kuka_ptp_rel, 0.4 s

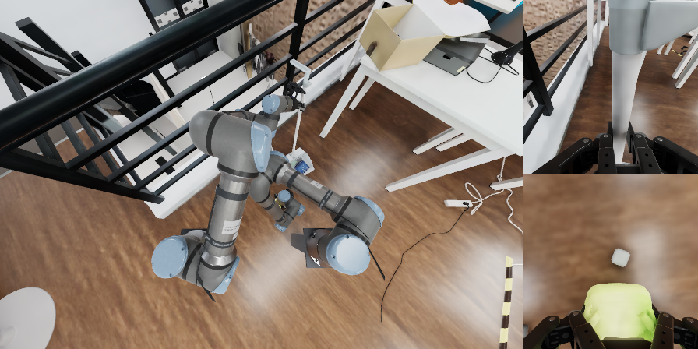R joints -40 -196 -110 36 90 107, 280 -156 26, 0 0 -100, -84 -54 0, 71. L joints -109 -147 -79 7 64 9, 752 -242 614, 52 -64 -56, -70 -70 14, 21. Camera 78 -7 1322, 33 0 -94, -1 -100 0

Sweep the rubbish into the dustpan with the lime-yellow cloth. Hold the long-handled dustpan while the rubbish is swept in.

R: PTP_REL {A1 -3.58, A2 0.17, A3 0.49, A4 -0.63, A5 0.00, A6 -3.58}
R: GRIP(61.0)
L: GRIP(0.4)
